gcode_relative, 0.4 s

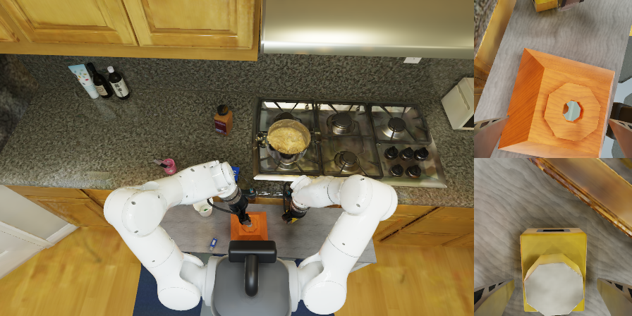R 324 -210 -55, 0 0 -100, 56 -83 0, 63. L 285 6 81, -7 -35 -93, -96 -22 16, 83. Camera -99 27 1172, 51 2 -86, 2 -100 -1

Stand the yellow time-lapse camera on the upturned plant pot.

T1 G91 G1 X0.4 Y-0.3 Z-0.2 A0.0 B0.0 C0.0 S23.0
T2 G91 G1 X0.0 Y-0.5 Z-0.3 A-0.3 B0.0 C-0.1 S62.9
